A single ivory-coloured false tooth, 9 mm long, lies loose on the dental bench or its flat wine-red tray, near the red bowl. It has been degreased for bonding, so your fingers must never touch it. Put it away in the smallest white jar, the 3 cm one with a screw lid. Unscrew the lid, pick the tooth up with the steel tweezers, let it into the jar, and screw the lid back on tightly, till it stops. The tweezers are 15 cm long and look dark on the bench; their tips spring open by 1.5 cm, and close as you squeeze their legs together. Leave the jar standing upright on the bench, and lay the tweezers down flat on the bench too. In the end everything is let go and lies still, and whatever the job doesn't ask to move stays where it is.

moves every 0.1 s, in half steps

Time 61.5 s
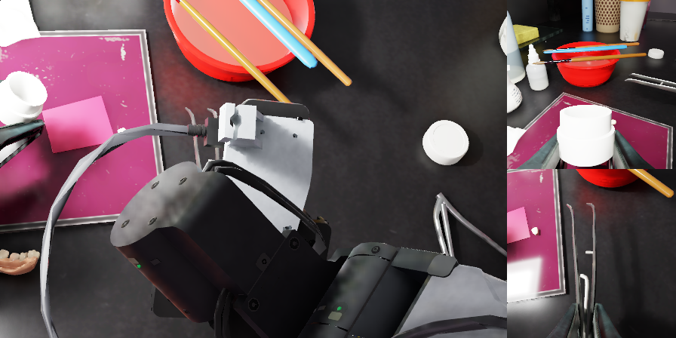C562 R527667321491575565600506507012 L495663336580515558559500419031

R504526494493456481500
R502524498493454485500
R502522498495462488500
R500524496495458490500
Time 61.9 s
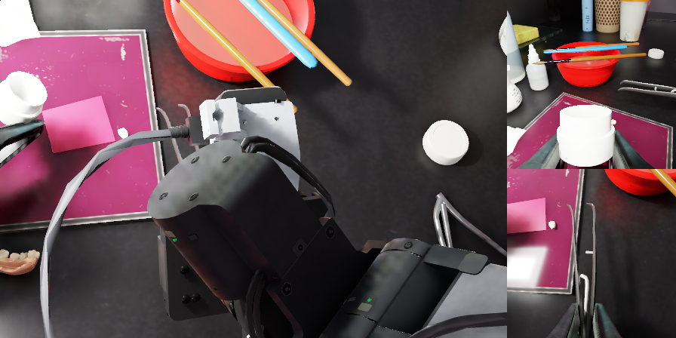C562 R526667322481576562597503525012 L495663336580515558559500419031

R496524496495456490500
R500524494495462490500
R503522490495472492500
R507522490494482494500
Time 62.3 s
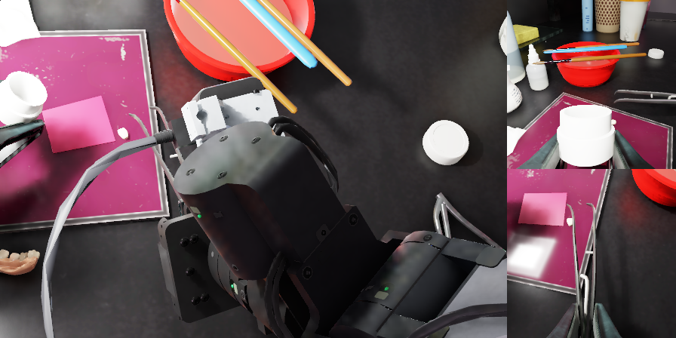C562 R524668323474577558592502539012 L495663336580515558559500419031

R511520493496490496500
R511520493496494496500
R512520495498496496500
R510516495
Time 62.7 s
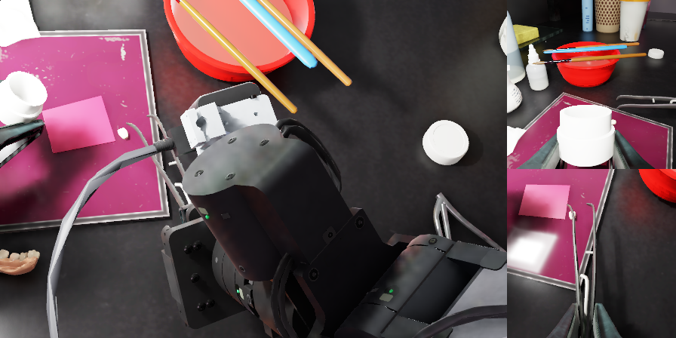C562 R525669322473578557591501542012 L495663336580515558559500419031

R508510497
R504506498
hold
hold
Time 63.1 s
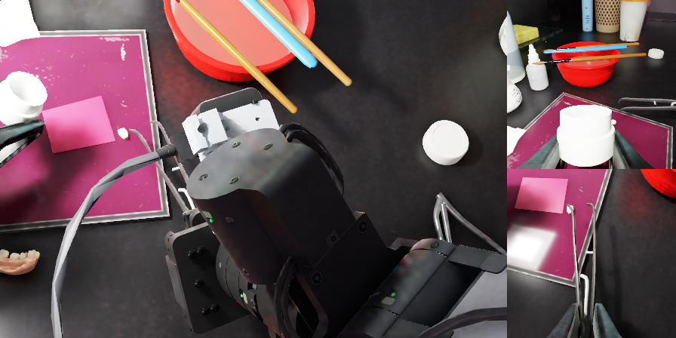C562 R525670322473578556590501543012 L495663336580515558559500419031

hold
R491502507
R483500515
R483502515
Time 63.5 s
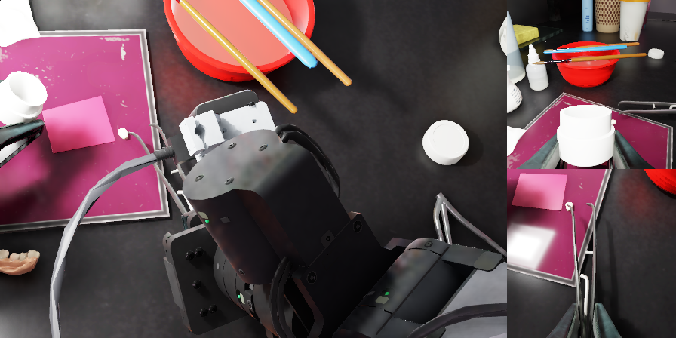C562 R526672322474579556590500543012 L495663336580515558559500419031

R477494518
R470486524
R466486526
R472486520
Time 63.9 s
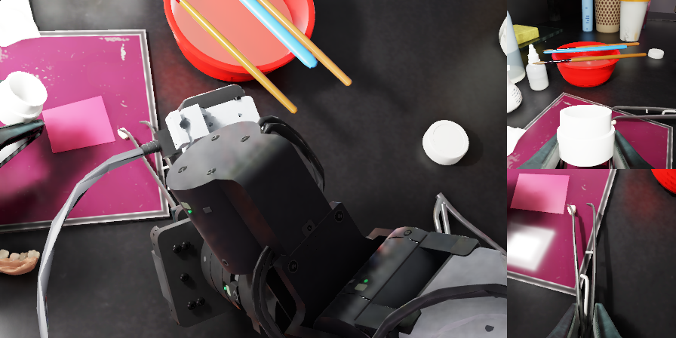C562 R524672323474579555590500543012 L495663336580515558559500419031

R475490518
R475492518
R477492516
R479492513
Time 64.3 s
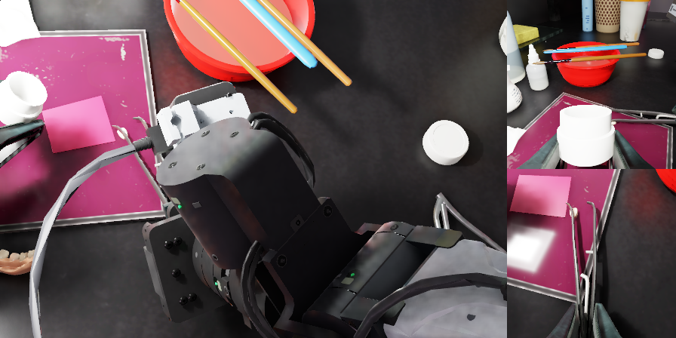C562 R523673324474579555590500543012 L495663336580515558559500419031

R479492513
R481492513
R483490511
R483490511
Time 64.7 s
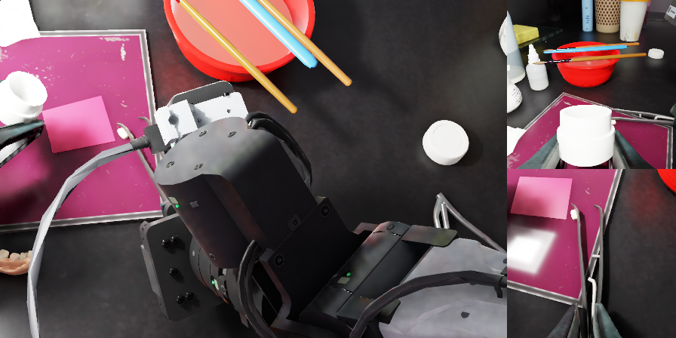C562 R522674324474579555590500543012 L495663336580515558559500419031

R483488511
R483488511
R487490509
R494496506
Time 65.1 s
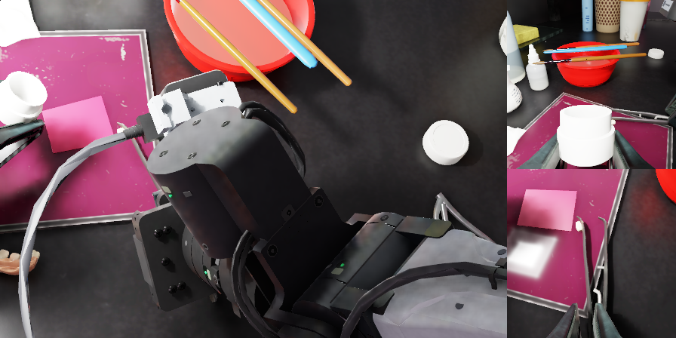C562 R521673326473578556590500543012 L495663336580515558559500419031

hold
hold
hold
hold
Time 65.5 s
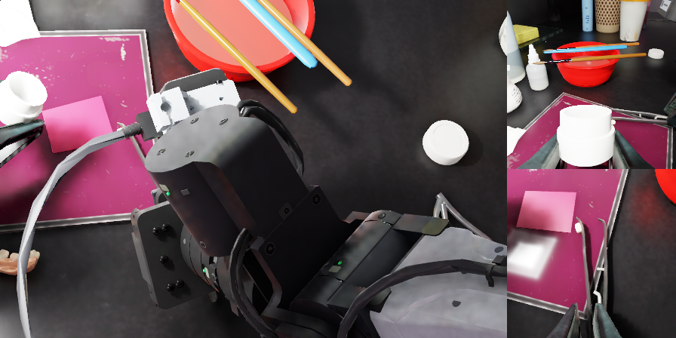C562 R521673326473578556591500542012 L495663336580515558559500419031

hold
hold
R506498494506500502519
R513496491514500507519
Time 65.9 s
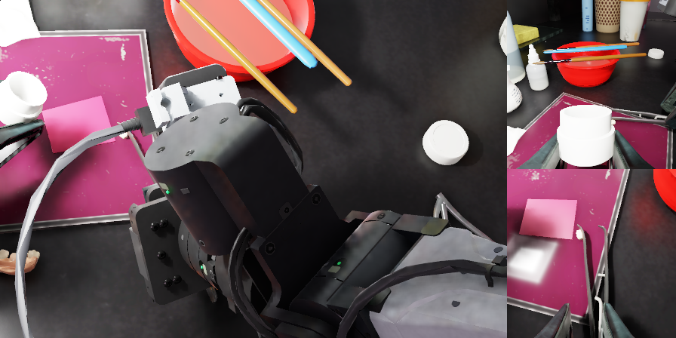C562 R520671327471576559591502542026 L495663336580515558559500419031

R523506484510500503508
R534520476
R525518482
R519518485
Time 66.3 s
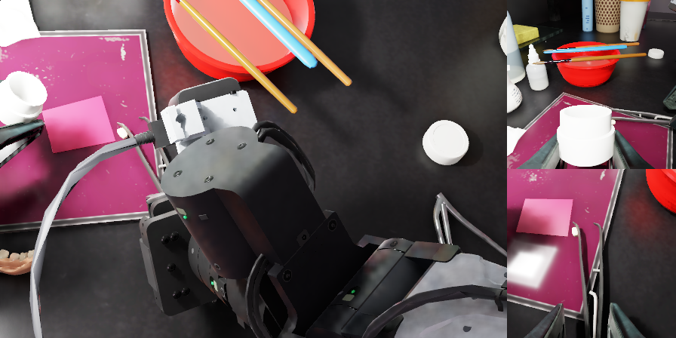C562 R521672326471573562591501541030 L495663336580515558559500419031

R517520487
R517524485
R519530483496498494500
R519534483496498494500
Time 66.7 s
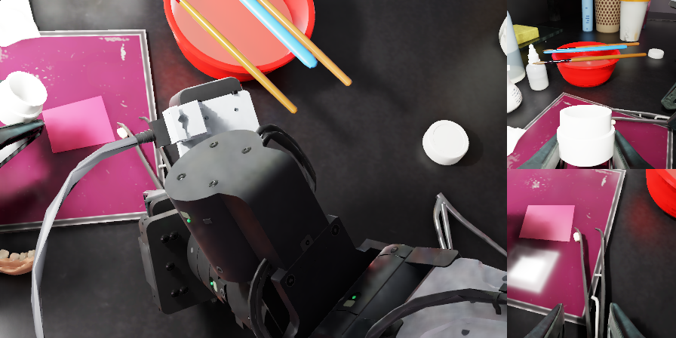C562 R521672327469571563591503541030 L495663336580515558559500419031

R521532481497498492500
R521528481495498492500
R519524483495498492500
R517524483494496494500
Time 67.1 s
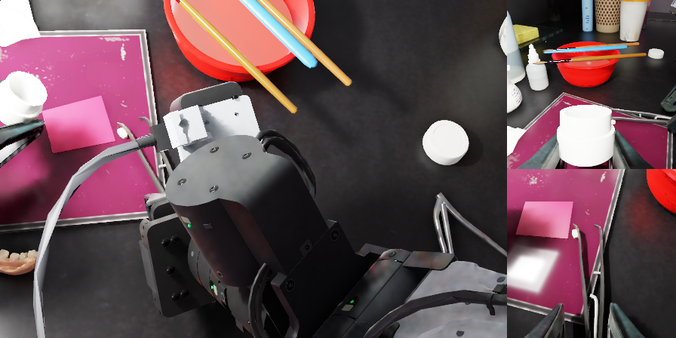C562 R521673326470572563591502541030 L495663336580515558559500419031

R519524483494496494500
R515520485496498494500
R507510492
R502504496
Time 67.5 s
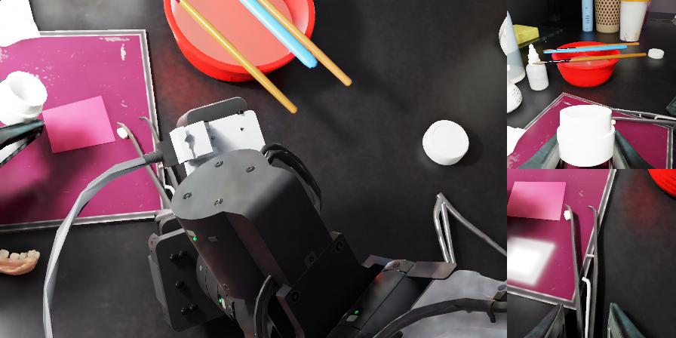C562 R523675325471573562591501541030 L495663336580515558559500419031

R502502498
R500502498
hold
hold
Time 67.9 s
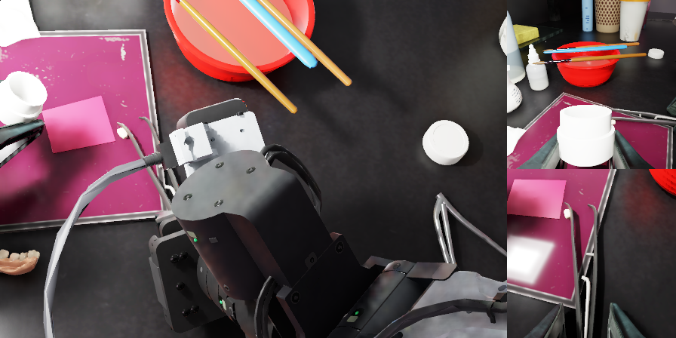C562 R523676325471573562591500542030 L495663336580515558559500419031

R500502498500498500480
R500502498500498500480
R500500500500500500491
hold
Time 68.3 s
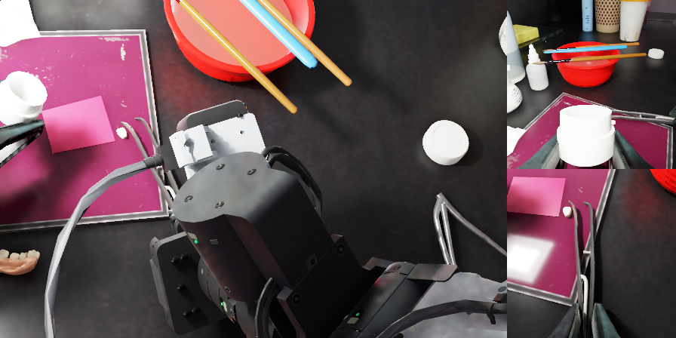C562 R524676324471573562591500542011 L495663336580515558559500419031

hold
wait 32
R498500500500500500505
R498500500500500500505
hold
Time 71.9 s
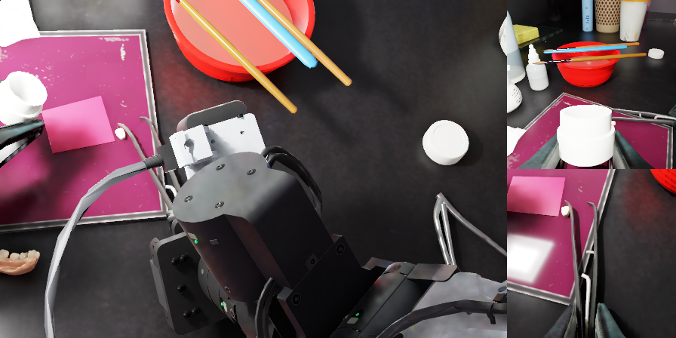C562 R524676324472574561591500542015 L495663336580515558559500419031

hold
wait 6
R500500500500500502507
R500500500500500502508
hold
